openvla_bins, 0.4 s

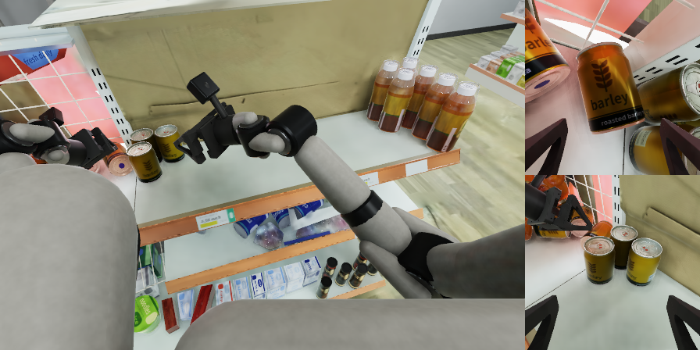R -149 -89 557, -82 -4 57, 46 -63 63, 89. L -406 -50 653, 3 -2 100, 82 -57 -4, 76. Base. Camera 508, -2 -70 -71

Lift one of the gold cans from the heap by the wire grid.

118 128 127 131 120 124 252 128 128 128 128 128 128 216 128 128 128
